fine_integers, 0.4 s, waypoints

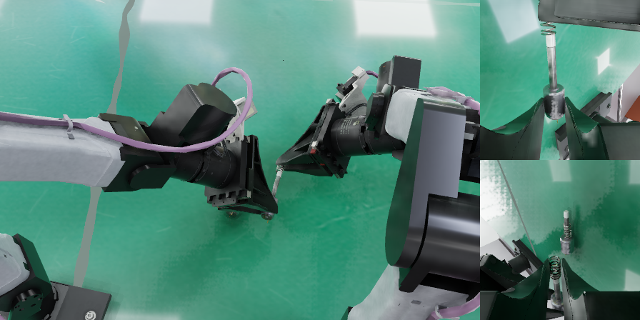R 287 -94 85, 16 76 -63, -10 -62 -78, 11. L 201 -76 89, 29 -68 -67, -6 -71 70, 21. Camera -93 -99 702, 51 11 -86, 21 -98 0
28736,-9385,8456,-22447,2019,-1279,1118,20106,-7557,8899,23346,684,3825,2053

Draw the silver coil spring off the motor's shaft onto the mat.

29763,-9690,8536,-22462,1923,-1379,348,19975,-7741,8955,23307,589,3705,819
